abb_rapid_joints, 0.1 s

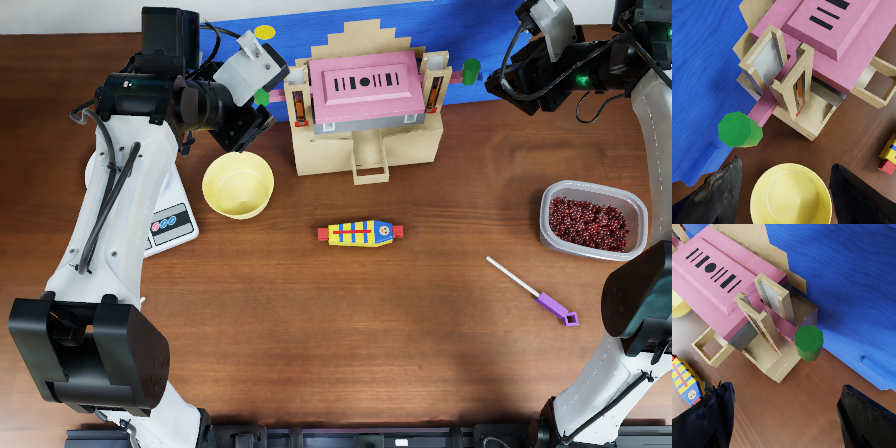R joints -7 115 114 -61 -40 -40, 484 -189 249, 42 60 -68, 74 -66 -13, 52. L joints -5 102 96 -52 21 42, 446 155 227, 46 -40 -79, -74 -66 -10, 54. Camera 29 38 895, 35 1 -94, -1 -100 -1
T_ROB_R: MoveAbsJ [-6.6,115.0,113.6,-61.5,-40.4,-39.9], vmax, fine, tool0;
T_ROB_R: g_MoveTo 52.5;
T_ROB_L: MoveAbsJ [-4.8,102.5,96.3,-51.7,21.2,41.7], vmax, fine, tool0;
T_ROB_L: g_MoveTo 54.1;

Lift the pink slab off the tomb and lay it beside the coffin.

T_ROB_R: MoveAbsJ [-5.2,117.8,114.8,-57.2,-36.1,-45.2], vmax, fine, tool0;
T_ROB_R: g_MoveTo 51.6;
T_ROB_L: MoveAbsJ [0.8,101.1,92.9,-44.2,27.2,33.1], vmax, fine, tool0;
T_ROB_L: g_MoveTo 54.4;
